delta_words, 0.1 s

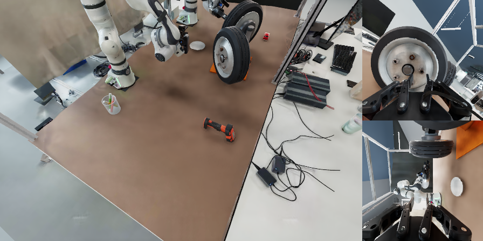R 23 602 1179, 47 0 88, 0 100 0, 40. L 366 636 1402, 44 1 -90, -72 -59 -36, 42. Camera 863, -2 83 56, 100 2 0

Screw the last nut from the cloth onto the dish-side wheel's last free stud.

R right 0 open 1 L left 5 up 4 away 10 tipnear 1 open 1
